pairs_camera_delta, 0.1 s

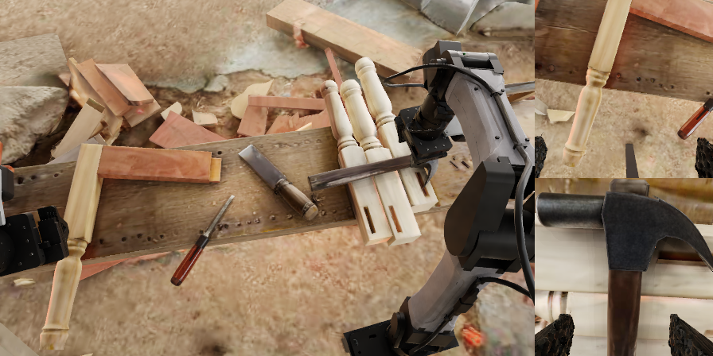R 300 -57 781, 2 42 91, 24 88 -41, 61. L -331 83 514, -12 -2 99, 96 -25 12, 94. Camera 799, 0 -42 -91

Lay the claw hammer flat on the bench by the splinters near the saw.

R: position x=+1 y=+11 z=+20 rotation rx=-0.2 ry=-0.2 rz=+1.3 grip=-1
